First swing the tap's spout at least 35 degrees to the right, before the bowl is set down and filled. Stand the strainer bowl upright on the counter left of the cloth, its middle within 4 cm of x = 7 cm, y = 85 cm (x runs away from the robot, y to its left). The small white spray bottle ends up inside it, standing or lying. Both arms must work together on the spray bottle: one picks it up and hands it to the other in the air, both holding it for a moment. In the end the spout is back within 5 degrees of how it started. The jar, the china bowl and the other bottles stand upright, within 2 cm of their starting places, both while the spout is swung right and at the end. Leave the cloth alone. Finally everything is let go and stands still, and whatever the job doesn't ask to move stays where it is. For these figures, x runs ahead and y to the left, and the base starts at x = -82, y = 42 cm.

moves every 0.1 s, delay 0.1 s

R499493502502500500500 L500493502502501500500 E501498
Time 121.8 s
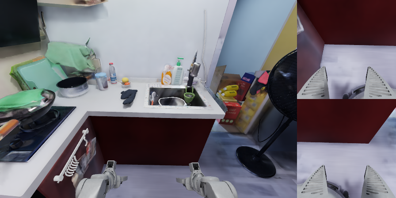C533 R563717344498588547600501501119e553608227 L451716347500588548600500500118e438609229 E500533

R499485503504501500500 L500485503504502499500
R498469506508502500500 L501470506509505499489
R497457508511502499500 L501458508512507498489
R497447509514502499493 L502448508514508498484
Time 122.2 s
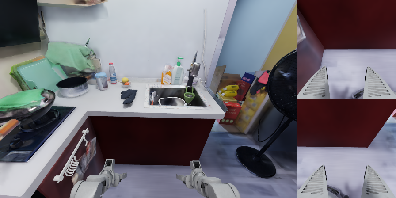C533 R562705347500583556600501499119e551607221 L451704350505581558600498494107e434607223 E500533

R495442509515503499493 L500443509516509498490
R496440509515503499492 L501441509517510498484
R495440510515503499500 L500441508517510498490
R496440510515503499494 L501441509516509498484
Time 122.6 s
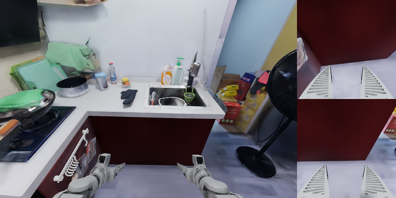C533 R561680352504568573600500495108e548603209 L452680355516565574598498480086e426601212 E500533

R496440510516503500500 L501441510516509498490
R497440509515503499495 L501442514513508496486
R496440509514503499500 L499443517511507495492
R497439509512502499500 L497443523508506493489
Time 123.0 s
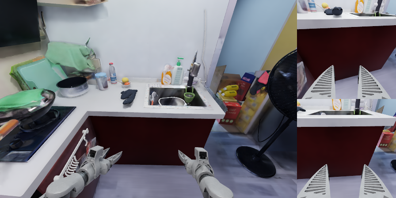C533 R559656357507551586600500491101e546598201 L452657360528550582595497469067e420597208 E500533

R498439508510502499500 L496443528505505492493
R499438507509503499500 L494445531503504491489
R499439506508503499500 L494445532503504491493
R499439506507503499494 L494444532503504491490
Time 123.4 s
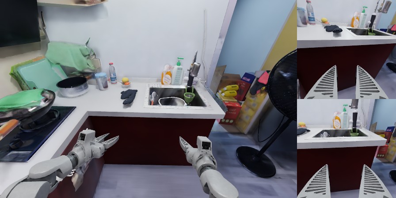C533 R558630361511539591599500488101e544596198 L449635371539541583592487463053e415598216 E500533

R499439506507502499494e502503505 L494443532503504491494
R500437508507502499496e502506509 L494449530503504492492
R499436509508502498500 L494453528503504492495
R499435509508503498500 L495465521502503494494
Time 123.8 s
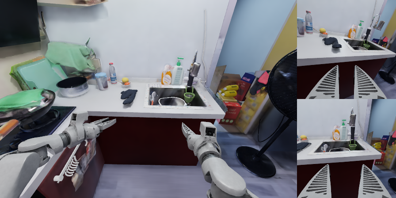C533 R557606363514530594599500485095e543597201 L447615382548533581587477457042e411599229 E500533

R499435509508503499500 L496476515501501496500
R500439508507502499500 L498488507
R501443508507502499500 L499495502
R501458506505502499500
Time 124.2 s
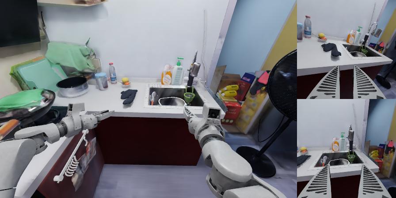C533 R557583366518521596598500482094e542601209 L446609386550530581586474457040e409598235 E500533

R500470505504502500500
R500485503
R501493501
R501498500
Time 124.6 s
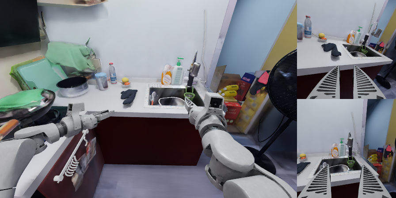C533 R557576367519518596598500480094e541603215 L446609386550530581586474457040e409598235 E500533

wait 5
B504497501
B508494502
B512492503
B516489503
B517488503
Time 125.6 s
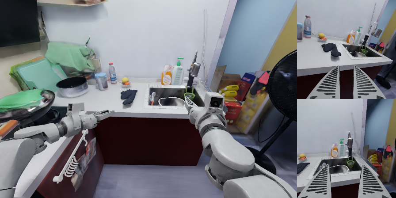C532 R556578371518518597598500481094e541605219 L445611388549530582587474458040e409601237 E500533

B518487503
B518486503
B519486504
B519486504
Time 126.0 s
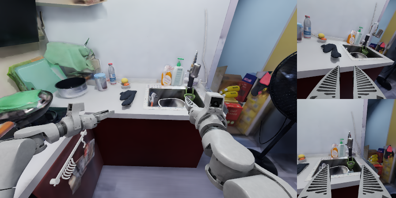C533 R560581367519518597598500481094e545608214 L449614385549530582587474457040e413603234 E500533

B519486504
B519486503
B518487503
B518487503
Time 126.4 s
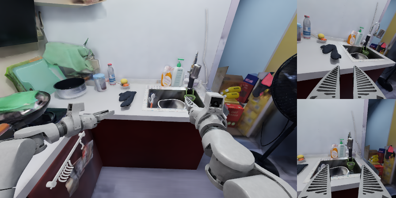C533 R559577368519518596598500480094e543604216 L448610386550530581586474457040e411599236 E500533

B518487503
B519486504
B519486504
B519486503
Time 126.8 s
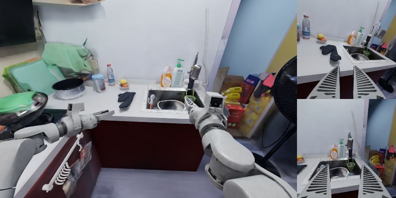C532 R559574368519518597598500481094e544601215 L448607385549530582587474457040e412596235 E500533

B519486503
B519486503
B518486503
B518486504
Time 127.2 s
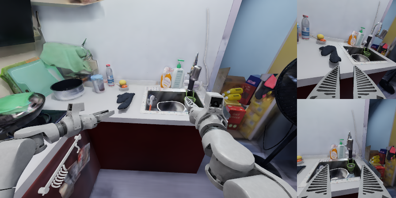C533 R558577368519518597598500481094e543604215 L447610385549530582587474457040e411600234 E500533

B518486504
B518487504
B519487503
B519487503
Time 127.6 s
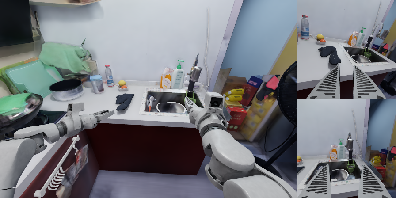C532 R563577372519518596598500480094e547604219 L452610390550530581586474457040e415600240 E500533

B519486503
B519486503
B519486503
B519486503
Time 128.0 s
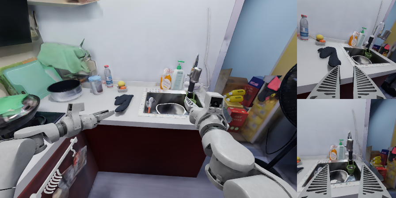C533 R559577366519518596598500481094e544604213 L449610384550530581586474457040e412600233 E500533

B518486503
B518486504
B518486504
B518487503
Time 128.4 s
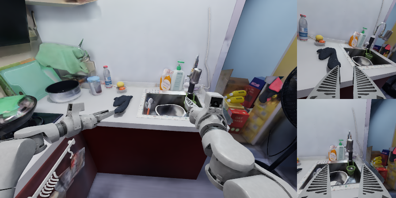C533 R558576367519518597598500481094e544603215 L448609385549530582587474457040e412598234 E500533

B519487503
B519487503
B519486504
B519486504
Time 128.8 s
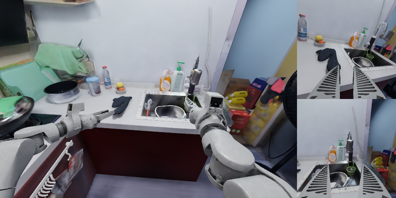C533 R557575367519518596598500481094e542602214 L447608385550530581586474457040e410598234 E500533

B518486503
B518486503
B518486503
B518486503
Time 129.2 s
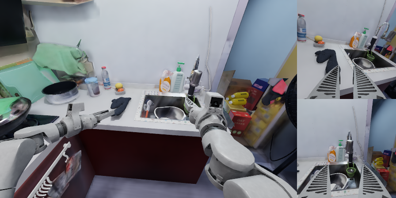C532 R560577371519518597598500481094e545604218 L449610388549530582587474457040e413600238 E500533

B519486504
B519486504
B519486504
B519486503
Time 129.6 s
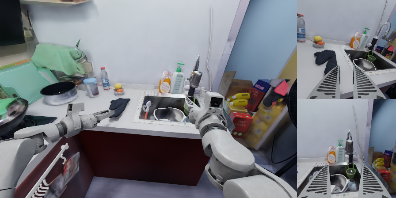C533 R555578369520518596598500480094e538605216 L445611388550530581586474456040e406600237 E500533

B518486503
B518487503
B518487503
B518487504
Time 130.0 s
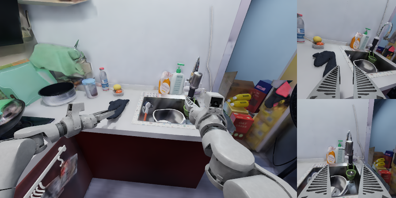C533 R556576367519518596598500481094e541603215 L446609385550530581586474457040e409598235 E500533

B519486504
B519486503
B519486503
B519486503
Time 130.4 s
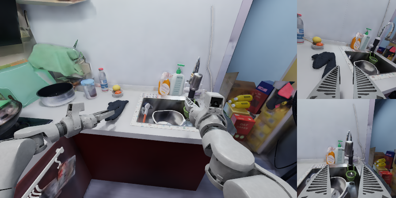C533 R555577370519518596598500480094e539604218 L445610389550530581586474457040e408599238 E500533

B518486503
B518486504
B518486504
B518486504
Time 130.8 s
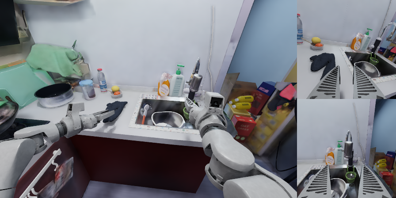C532 R557576372519518597598500481094e542603219 L446609389549530582587474457040e410599238 E500533

B518486503
B519486503
B519487503
B519487503
